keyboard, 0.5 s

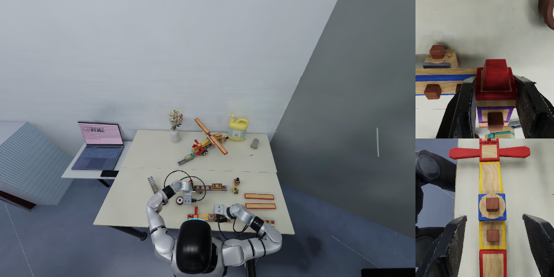R 38 978 247, -69 73 3, 5 0 100, 50. L -121 1000 405, 3 96 28, -100 2 2, 31. Camera 1066, 0 76 65, 100 1 0

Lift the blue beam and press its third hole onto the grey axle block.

L> a3 f7 s1 k1 j1 x31
